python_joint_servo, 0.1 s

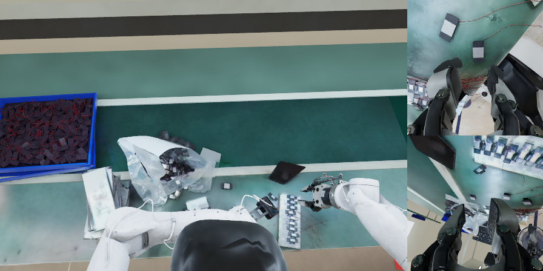R joints 13 -15 -26 -93 122 46 -5, 441 -332 130, 28 43 -86, -96 7 -28, 31. L joints 19 -92 -1 -86 27 33 -72, 320 -139 87, 16 -21 -97, -80 -60 0, 31. Camera 76 20 1224, 48 1 -88, 3 -100 1
right.servo_j([0.230, -0.264, -0.448, -1.621, 2.126, 0.808, -0.092])
right.gripper.move(0.031)
left.servo_j([0.337, -1.598, -0.016, -1.495, 0.467, 0.575, -1.265])
left.gripper.move(0.031)

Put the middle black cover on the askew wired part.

finish()
